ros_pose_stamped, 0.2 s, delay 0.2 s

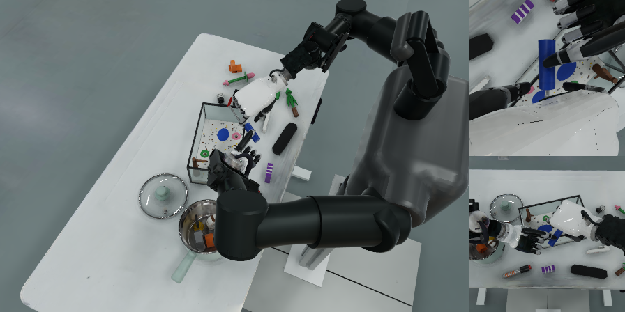R 345 -19 215, 3 19 -98, 51 84 18, 38, tips -29 95 192, -31 166 205, -32 117 142, -51 122 141, -69 129 139. L 330 -4 190, -2 -100 -1, 23 1 -97, 20, tips 12 103 199, 12 156 208, 20 115 147, 38 118 146, 56 125 146. Camera 148 525 1002, 21 -46 -86, -91 -41 0
right_pose: {position: {x: 0.3447, y: -0.0192, z: 0.2149}, orientation: {x: -0.263, y: -0.960, z: -0.098, w: 0.009}}
right_gripper: {position: 0.0377}
right_thumb: {thumb_x: -0.0294, thumb_y: 0.0951, thumb_z: 0.1921}
right_index: {index_x: -0.0308, index_y: 0.1658, index_z: 0.2055}
right_middle: {middle_x: -0.0324, middle_y: 0.1173, middle_z: 0.1415}
right_ring: {ring_x: -0.0514, ring_y: 0.1222, ring_z: 0.1411}
right_little: {little_x: -0.0691, little_y: 0.1293, little_z: 0.1390}
left_pose: {position: {x: 0.3300, y: -0.0041, z: 0.1903}, orientation: {x: 0.087, y: 0.706, z: -0.699, w: 0.073}}
left_gripper: {position: 0.0204}
left_thumb: {thumb_x: 0.0116, thumb_y: 0.1027, thumb_z: 0.1988}
left_index: {index_x: 0.0118, index_y: 0.1558, index_z: 0.2080}
left_middle: {middle_x: 0.0201, middle_y: 0.1154, middle_z: 0.1469}
left_ring: {ring_x: 0.0384, ring_y: 0.1179, ring_z: 0.1462}
left_little: {little_x: 0.0564, little_y: 0.1251, little_z: 0.1462}

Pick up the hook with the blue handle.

right_pose: {position: {x: 0.3441, y: -0.0174, z: 0.2069}, orientation: {x: -0.265, y: -0.959, z: -0.098, w: 0.012}}
right_gripper: {position: 0.0366}
left_pose: {position: {x: 0.3300, y: -0.0041, z: 0.1903}, orientation: {x: 0.087, y: 0.706, z: -0.699, w: 0.074}}
left_gripper: {position: 0.0000}
left_thumb: {thumb_x: 0.0115, thumb_y: 0.1026, thumb_z: 0.1988}
left_index: {index_x: 0.0118, index_y: 0.1553, index_z: 0.2079}
